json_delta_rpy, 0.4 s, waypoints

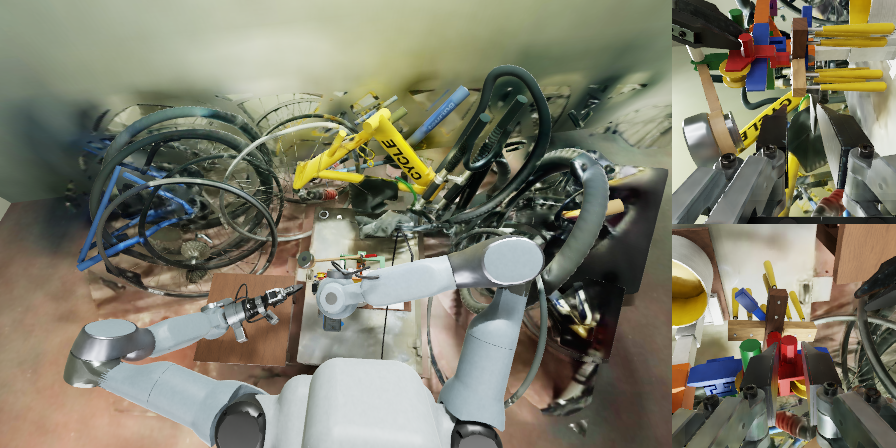R 353 94 229, 36 17 -92, -3 98 17, 16. L 357 179 173, 44 -90 2, 3 0 -100, 19. Camera 79 34 1187, 46 3 -89, 5 -100 -1

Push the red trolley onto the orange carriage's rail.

{"right": {"position": {"x": 2.0, "y": -8.4, "z": -3.4}, "rotation": {"roll": -0.1, "pitch": -0.1, "yaw": -0.1}}, "left": {"position": {"x": 0.1, "y": 0.1, "z": -0.1}}}
